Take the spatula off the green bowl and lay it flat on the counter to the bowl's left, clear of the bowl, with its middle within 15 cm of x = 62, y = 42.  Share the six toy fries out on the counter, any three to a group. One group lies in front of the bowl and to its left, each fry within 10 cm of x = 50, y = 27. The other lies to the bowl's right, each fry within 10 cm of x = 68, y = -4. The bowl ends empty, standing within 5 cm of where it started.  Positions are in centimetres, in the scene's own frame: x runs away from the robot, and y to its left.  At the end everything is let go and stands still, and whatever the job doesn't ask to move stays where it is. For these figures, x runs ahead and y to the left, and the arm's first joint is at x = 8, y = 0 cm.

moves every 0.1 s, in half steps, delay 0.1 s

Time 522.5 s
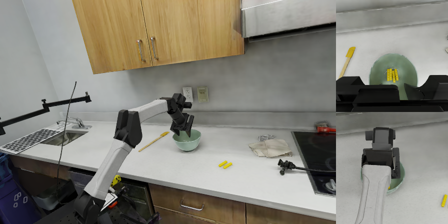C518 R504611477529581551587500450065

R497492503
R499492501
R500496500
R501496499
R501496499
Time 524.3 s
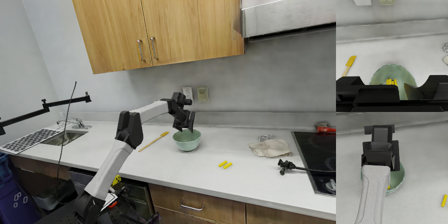C518 R509611485535573559587499450065

R499618501487498513500
R500604503490498510500
R499592501490498510500
R497588500490498510500
R496588496490498510500
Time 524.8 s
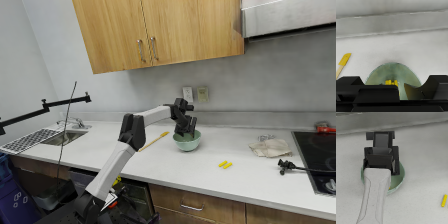C518 R510618486534574558587499450065

R494590494489498511500
R493592493489498511500
R492598491487498513500
R492594491487498513500
R492590491489498511500
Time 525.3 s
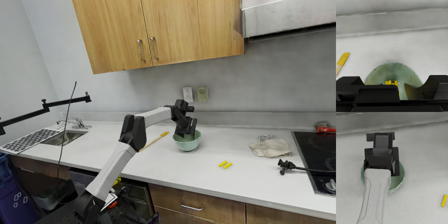C518 R510621486533575557587499451065

R493584493489498511500
R493578493490500510500
R493578493490500510500
R493578493490498510500
R493572493490498510500
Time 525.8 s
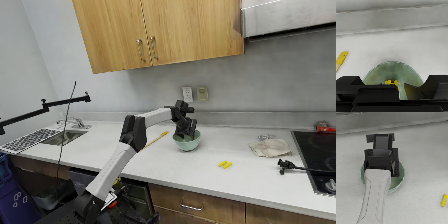C518 R510624486532576556587500451065

R494556494493500507500
R499526496
hold
hold
hold
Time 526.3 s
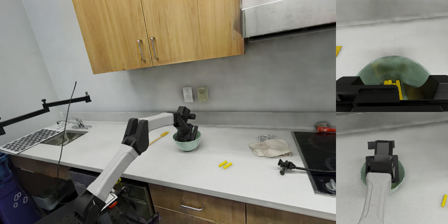C518 R509631486530579554587501451065

hold
hold
R499498496
R496498496
R497498497
R499498496
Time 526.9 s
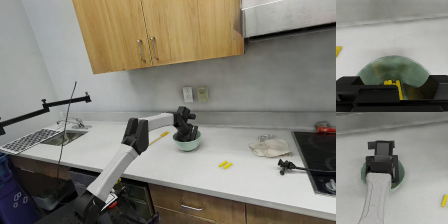C518 R509631486530578554587500451065

R499498496499500501460
R497498497499500501460
R501494501500500500460
R504494501500500497462
R506492503500500497462
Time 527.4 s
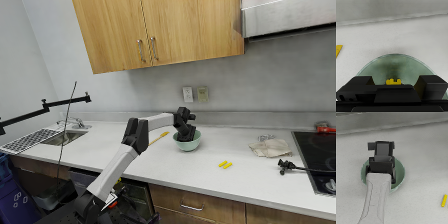C518 R508632485528579554587502452039

R506492503500500497462
R507492504
R510492507
R508496506
R506504503
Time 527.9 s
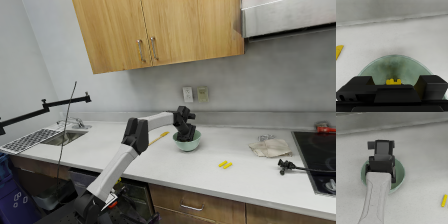C518 R508631485528580554587502451039

R504504504
R503506503
R501506501
R500506500
R500504500
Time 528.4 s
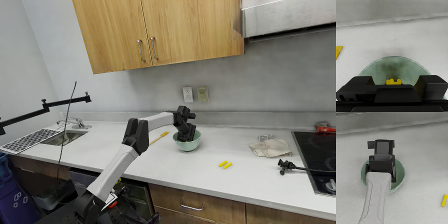C518 R509631485529579554587501451039

hold
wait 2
R504456504507500496490
R506414509514500492490
R507364510521500485490
R506316511527500482490
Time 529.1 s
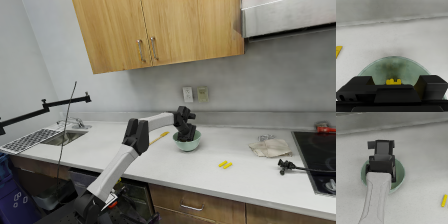C518 R509630486530578555587501452039

R490282510531498478490
R476272510531498478490
R429328516524492485490
R381394527516486493490
R343468528503482503490
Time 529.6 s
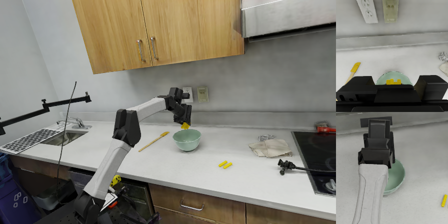C518 R508598490539563568588497453039

R329512522497482508490
R342532501494486508490
R359528482494490508490
R384530462494494508490
R400534452496496507490
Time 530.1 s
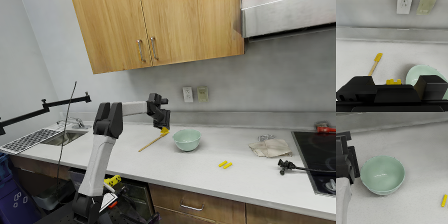C518 R473608494525567569594498467039

R416548440493498507490
R424562429489500508490
R433566426486502508490
R440562427487502507490
R453546437490502507490
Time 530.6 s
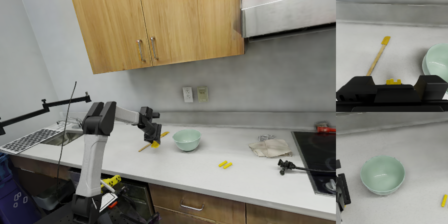C518 R459626482520575563595499470039

R460534444491502506490
R471514462
R478502472500502503490
R482490481
R483490483500502503490
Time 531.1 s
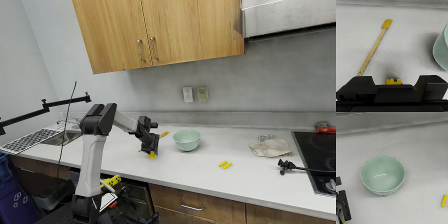C518 R456634476519579558595499470039

R483490483500502503516
R483490483500502503516
R483490483500500503515
R483490483
R483490483
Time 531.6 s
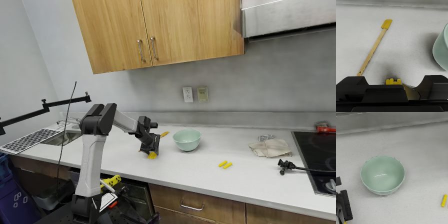C518 R455634476519579558595499469052

R486488486
R490488493
R496490499
R500492500
hold
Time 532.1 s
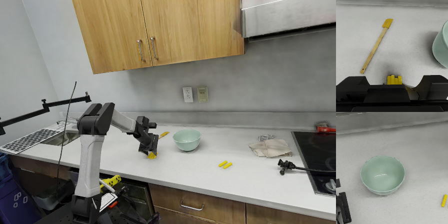C518 R454633474519579559595500469052

hold
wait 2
R503466506507500499500
R506432511516502496500
R504406493517502495495
R503398469514504494495
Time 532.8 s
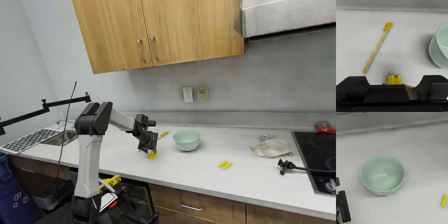C518 R454627474520577561595500469052

R496436422501504499483
R491478388489506503490
R499538411477506508491
R515574452474506508500
R519584487477504508500
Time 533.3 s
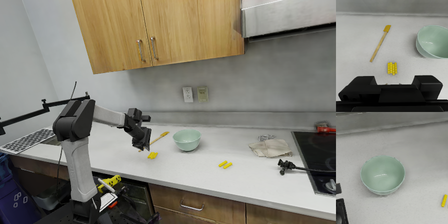C518 R451617459521578559594500467027

R514594494474502508500
R510582496479502507500
R511560503487502504500
R514532509493502501500
R514522511
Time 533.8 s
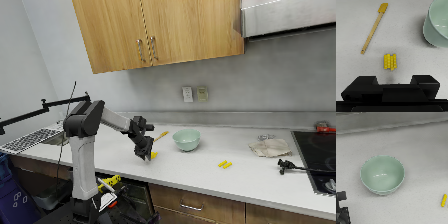C518 R451630456517586548594500466030

R515516513
R515514513
R515514513
R515514513
R513512510
R510504507
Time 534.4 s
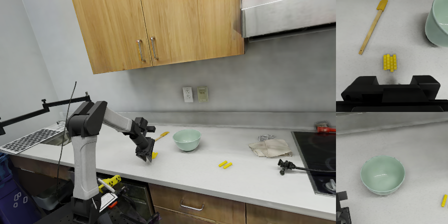C518 R452632457517587547594500466030

R506500506
R504498504
hold
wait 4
R507504510
R515510519497502497500
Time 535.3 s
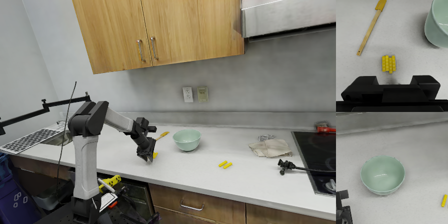C518 R453632457517587547594500466030

R521514527496502496495
R521514527496504496495
R520510528496504496500
R517506528
R514502526
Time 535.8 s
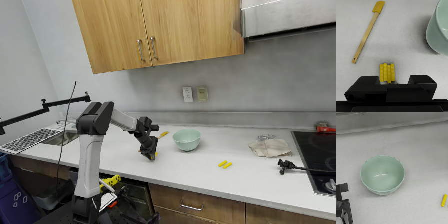C518 R457634465519587546594499465024

R508500514
R506502511
R504504510
R504504513497500500500
R503504511
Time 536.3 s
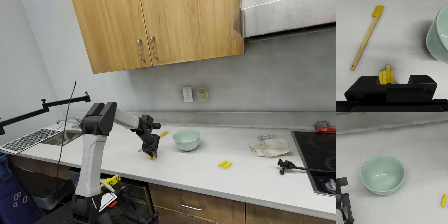C518 R458634469519587546594498465024

R503502511
R503504511
R500504506
R497504500
R496504496
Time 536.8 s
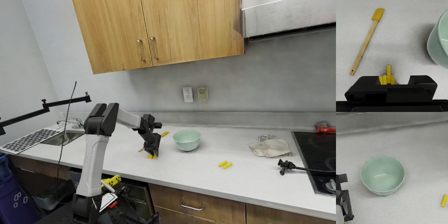C518 R459634472519586546594498465024

R497504497
R497504497
R497504497
R497502497
hold
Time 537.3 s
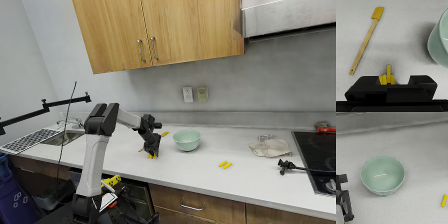C518 R459634471519587546594498465024

hold
R499502499500500500476
R500502500500500500476
R499502499500500500490
R499502499500500500493
R499502499500500500493
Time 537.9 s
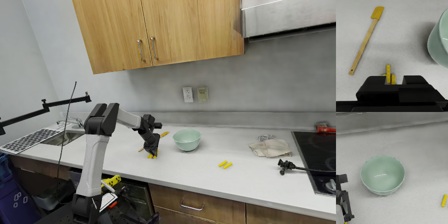C518 R459634472519587546593498465008

R499502499500500500493
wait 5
R500502497
R500502497
R500502497
hold
hold
hold
hold
R497502497
hold
R501464504507500499493
R506428511516500496493
R507376518527500490493
R508326526537500486493
R546314522541508485493
R580328513537516486493
R629382500524526490493
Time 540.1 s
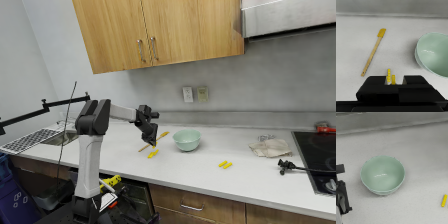C518 R462616474524579557593498463008

R658420490516532493493
R668444480510534496493
R664472473506534497493
R655490460501532499493
R650490453501532499493
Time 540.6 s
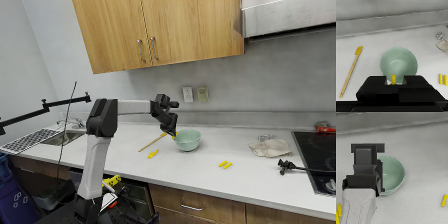C518 R497607467541575552580498441008

R648486445503530497493
R646486441503530497493
R631506436500528500493
R619526436499526501493
R595552440496522507493
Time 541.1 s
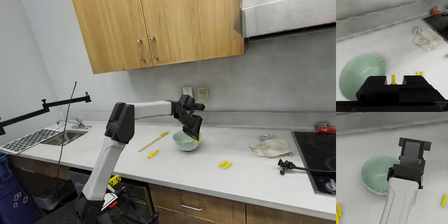C518 R525611453549577541566498425008

R580564444494518508493
R561568454493514510493
R548564461494512508493
R536550473497508506493
R528538480499506504493
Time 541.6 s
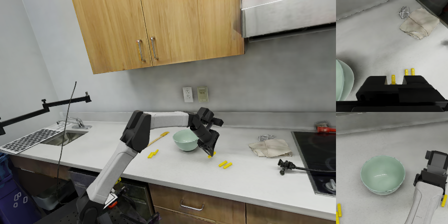C518 R534627442545584530558498419008

R524522490500504503493
R521510499
R518500502
R516494504503502497493
R516490504503502497516
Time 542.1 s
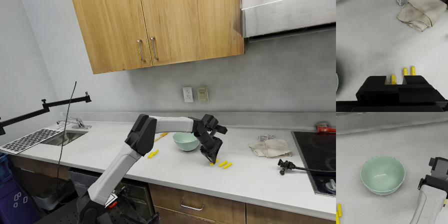C518 R535634440543586527557498418008

R517490503503502497516
R516490504503502497514
R514490503
R513492504
R511490503
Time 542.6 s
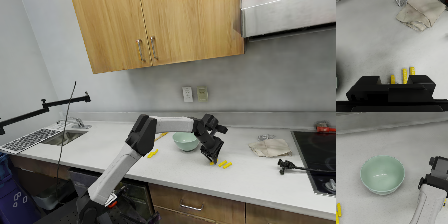C518 R536634440543586527557497418022

R507492501
R504496499
hold
hold
hold
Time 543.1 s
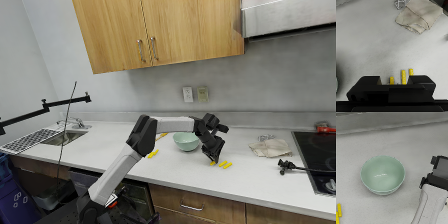C518 R538633440544585527556497417022

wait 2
R504464504503500494500
R508430509509500489500
R507390507511500483509
R506352506514500478509
R496334499516500476519
R485340490516500479513
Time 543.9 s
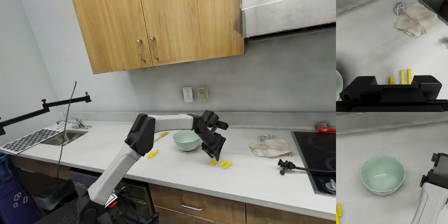C518 R539623441549582530556497417039

R472374483510500485521
R465412478506500492512
R462436476501500496522
R459438476503500497512
R468446481504500496507
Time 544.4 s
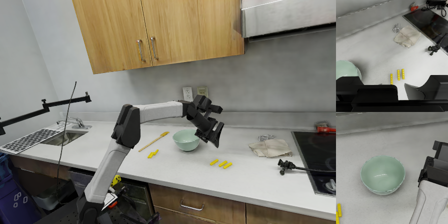C518 R535607438554577534556498417071

R476452487503500494500
R485462490
R487472493
R486474494
R486472494
